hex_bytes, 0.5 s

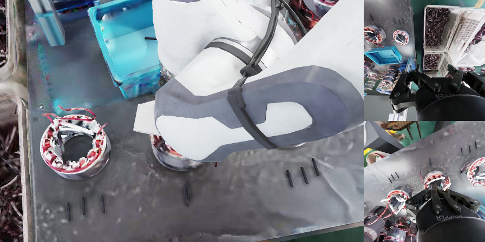R -3 718 352, 1 100 -1, -98 1 20, 3. L -426 462 250, -12 88 45, -97 -1 -24, 88. Camera 856, -3 89 45, 100 3 0

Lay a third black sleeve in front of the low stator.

9B075A9E480A8094F8FFF800800800800800800000
